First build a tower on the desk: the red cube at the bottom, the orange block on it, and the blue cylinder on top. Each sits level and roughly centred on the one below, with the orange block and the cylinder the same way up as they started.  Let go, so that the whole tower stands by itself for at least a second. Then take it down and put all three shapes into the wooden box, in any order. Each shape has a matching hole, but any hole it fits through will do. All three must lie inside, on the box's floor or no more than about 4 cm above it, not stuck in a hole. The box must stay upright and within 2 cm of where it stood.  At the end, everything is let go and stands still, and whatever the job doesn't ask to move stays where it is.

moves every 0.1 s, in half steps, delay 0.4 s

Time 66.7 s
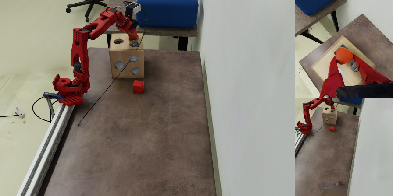C543 R484644503538582544577498436035

R500506500
R500506500
R500506500
R500506500
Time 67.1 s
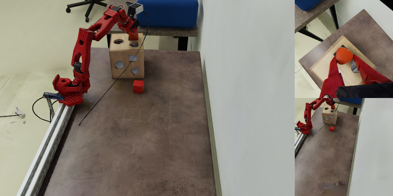C543 R485645504535585540577498436035

R502504500
hold
hold
hold
R503500496500502500514
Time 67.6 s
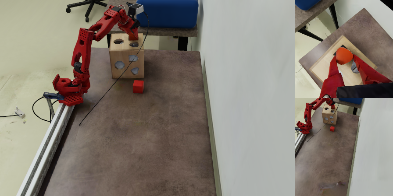C543 R485646504534585540577499436035

R507500493500504500513
R507500495500504500520
R505496497500502498512
R502486486500506500507
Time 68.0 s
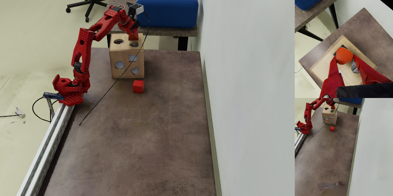C543 R485646504534585539577499436040

R502476474502510502500
R502482454501520504500
R500492439503526506500
R497506431500530512500
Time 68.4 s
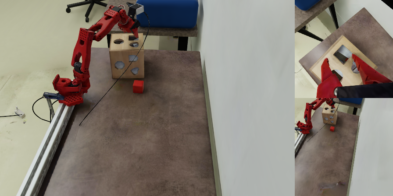C543 R485645503534586538575500434056

R495500433503532510500
R495500435500534512500
R492502436500534512500
R496502441500534512500
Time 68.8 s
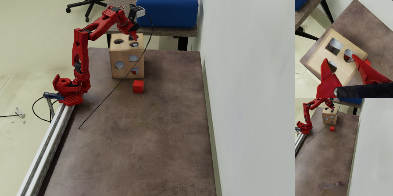C543 R484645490534589531561504421056

R497500445500534512500
R499504451500534512500
R500510454500534512500
R504526456501534510500
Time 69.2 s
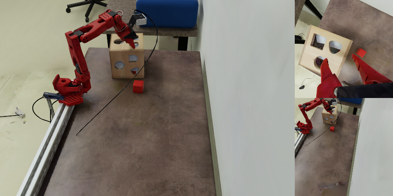C543 R484644480535590525542509409056

R507536461503534508500
R511550467503532508500
R512560471501528510500
R509562475499524510500
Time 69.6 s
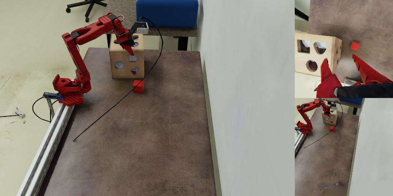C543 R484648470530594516517511402056

R509556479499520508500
R506542485499514506500
R504534488499512504500
R504532488499510504500
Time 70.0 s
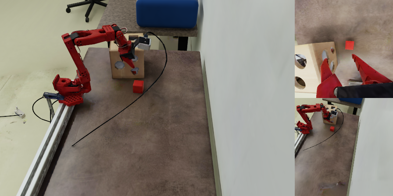C543 R486658464529595511495513401056

R502530488499510504500
R501524492499508504500
R501520492499506504500
R501518492
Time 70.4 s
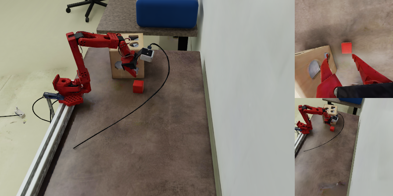C543 R488665462527596509487513402056

R501516492500504502500
R501516492
R501516490500506502500
R499512494
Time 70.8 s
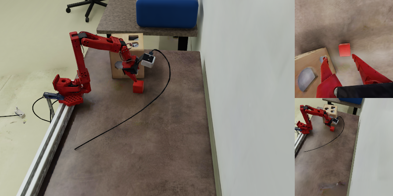C543 R489669461526596508482513402056

R499506496
R499504496
hold
R498502498
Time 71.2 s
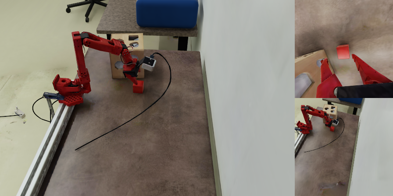C543 R489671460525596508480513403056

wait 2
R499514496498496500500
R499524496498494500500
R498526500498494500500
R499522504498494500500
R497518506498494502500
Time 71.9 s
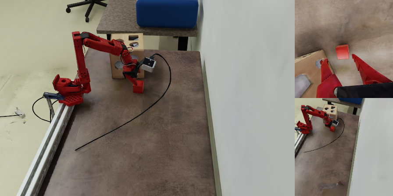C543 R489672459526596508479513403056

R497516506498494502500
R499512506
R503508508500494498491
R506502513501492494491
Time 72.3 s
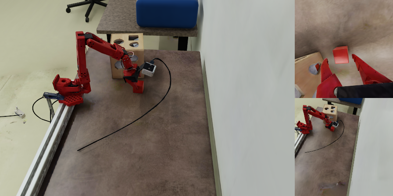C543 R489677459525597507479512403056

R507500511501492496494
R503500508500494498474
R501500506500494498475
R501498506500496498483
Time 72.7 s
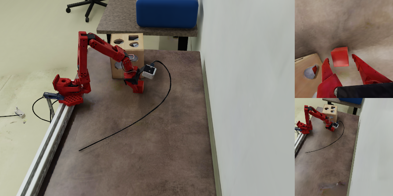C543 R490679459526596507479513403049

R501498506500496500486
R501498504500496500486
R499498504500496500486
hold
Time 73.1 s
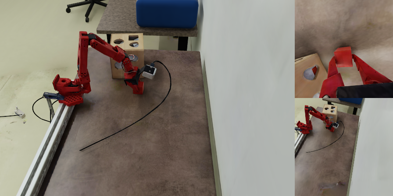C543 R490679460526596507480513403038

hold
hold
hold
R501476504503500496490
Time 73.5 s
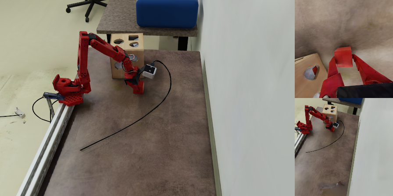C543 R490679460526596508482513402038

R503450506503502494490
R504428513505502495490
R506418519505500493490
R507414523507500491490
R505416521507502493490
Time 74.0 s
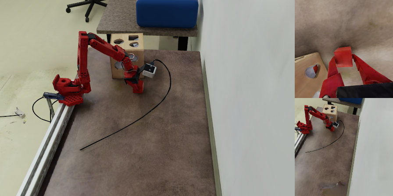C543 R489676461526596508483513402038

R503420523507500495490
R503424525
R502424531507500495490
R504426533509500495490
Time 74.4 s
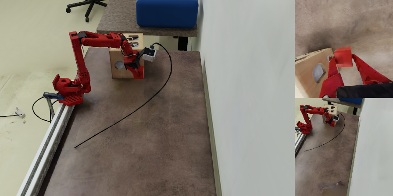C543 R490659465530595511486516402038

R501440540508500497490
R499448548511498493490
R498470556513496494490
R498486560517498492490
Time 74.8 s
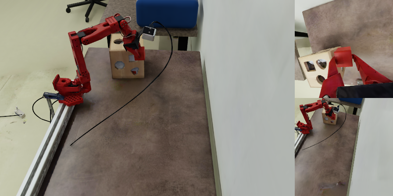C543 R491640473535592518490523403038

R492502559515498496490
R488506559514496498490
R488508557514496498490
R490506547512498500490
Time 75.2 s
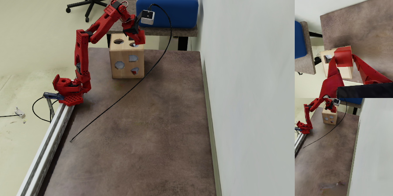C543 R490635484538589527494531405038

R491506533508500501490
R493510525506500503490
R491510523
R491512519504500503490
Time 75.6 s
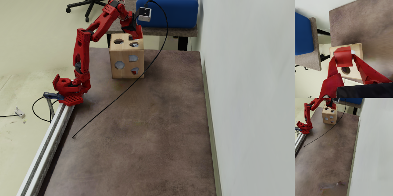C543 R488636494538586535499539408038

R494512515
R494510511501502504490
R496508512
R497508510
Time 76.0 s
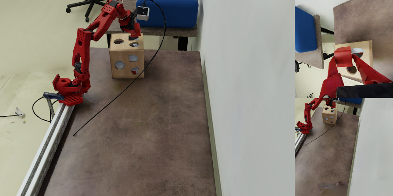C543 R486637499537584540501542409038

R495508507504500501490
R495506507
R494508501
R500496500
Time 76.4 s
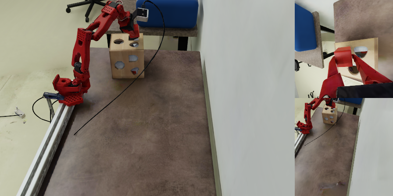C543 R485640501535585539500541409038

R500494500
R500496500
hold
R501498504
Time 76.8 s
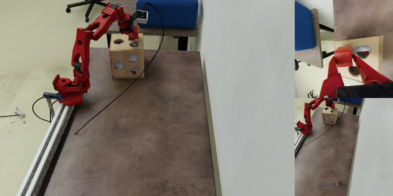C543 R484641502534585540501542409038

R503502508504502501490
R501510508
R499514504500502502490
R494510499
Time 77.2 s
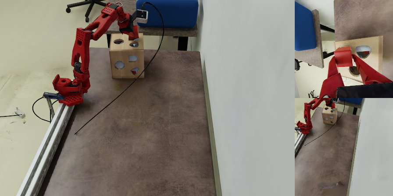C543 R485641502535585540500543410038

R490506497
R495506495
R505504497
R506510497
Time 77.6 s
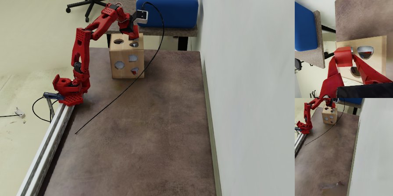C543 R484643503534585540500543410038

R504514501
R500514500498500502490
R500504498
hold
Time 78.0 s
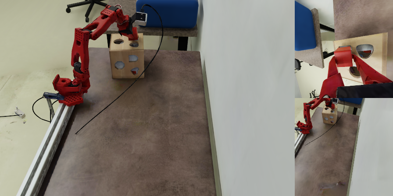C543 R484644503534584541500544410038

hold
hold
R505498497500502500514
R505492495502502498510
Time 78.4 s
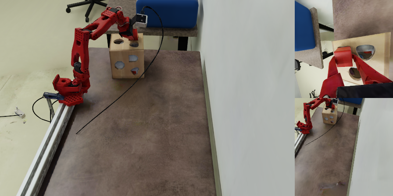C543 R484645503534585541500543410038

R501496492500502500517
R499498490498502502511
R495478491500500500514
R493452493507498495509
R489434492509498493505
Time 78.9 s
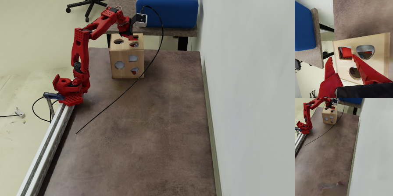C543 R484644503535584542500545411049

R483432492507498495500
R491460495
R498490500
R500510498495500503500
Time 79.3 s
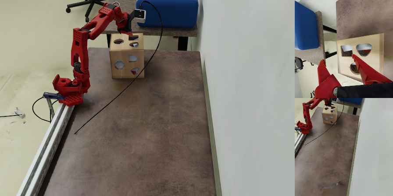C543 R482633501538580546502549413063

R500510500
R500506500
R500506498
R500504500
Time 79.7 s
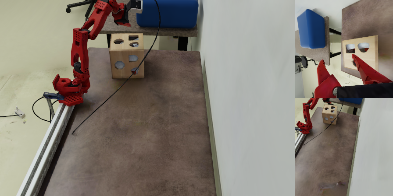C543 R482629501540578548503551414063

hold
hold
hold
hold
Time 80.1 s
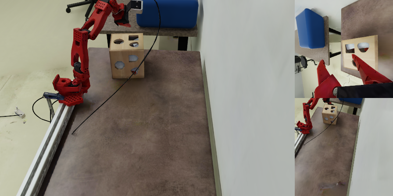C543 R482630501539579547503550414063

hold
hold
hold
hold
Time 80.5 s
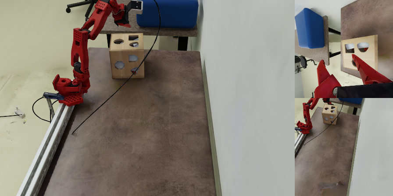C543 R482630501539579547503550414063

hold
hold
hold
hold
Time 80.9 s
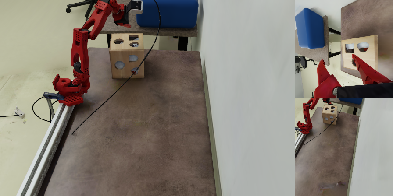C543 R482630501539579547503550414063

hold
hold
hold
hold
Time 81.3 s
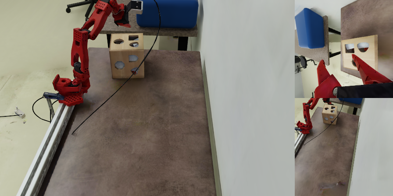C543 R482630501539579547503550414063

done
